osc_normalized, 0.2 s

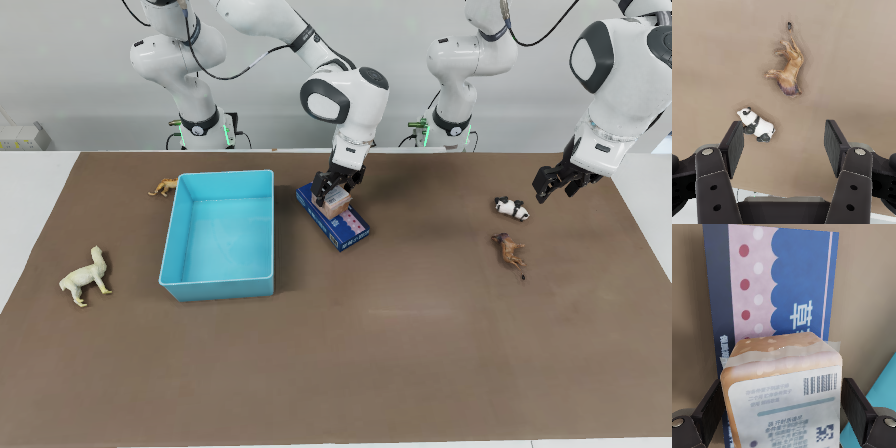R 384 4 67, 16 -23 -96, 54 -80 28, 85. L 530 455 257, -9 4 -99, 19 -98 -6, 63. Camera 1044 -27 873, -59 4 -81, 3 100 3

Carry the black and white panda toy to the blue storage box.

[-0.018, 0.012, 0.085, 0.004, 0.001, -0.004, -0.93, -0.070, 0.044, -0.127, 0.005, -0.024, 0.125, -0.43]
